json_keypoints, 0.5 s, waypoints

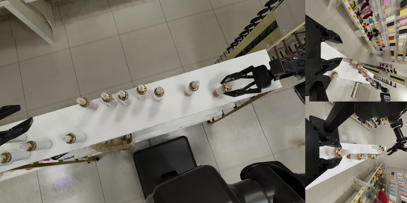R 333 -311 98, 9 80 -60, 99 -11 0, 41. L 431 435 203, 43 -66 -61, -84 -55 0, 60. Camera 242 31 794, 17 -5 -98, -29 -96 0
{"right": {"points": [322.8, -406.8, 169.3, 303.0, -307.9, 97.5, 363.4, -314.4, 97.6]}, "left": {"points": [379.7, 515.1, 276.4, 397.9, 413.6, 203.1, 465.1, 457.3, 203.1]}}

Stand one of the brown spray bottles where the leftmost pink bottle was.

{"right": {"points": [322.2, -405.4, 183.8, 322.8, -308.8, 112.0, 342.7, -310.9, 112.1]}, "left": {"points": [379.7, 515.0, 276.3, 397.6, 413.1, 203.2, 465.7, 457.5, 203.1]}}
